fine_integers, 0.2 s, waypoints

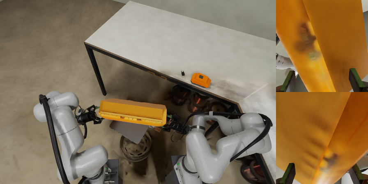R 314 -173 985, 21 84 50, -46 53 -71, 91. L 405 280 988, 11 -95 28, 64 29 71, 91. Camera -178 22 2120, 55 -2 -83, -5 -100 -2
31424,-17288,98530,-9614,4394,3386,9072,40490,27977,98846,11878,5398,-5259,9080

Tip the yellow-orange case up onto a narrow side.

33527,-17386,99508,-9557,5475,4044,9080,42136,25856,100025,11860,6230,-5785,9080
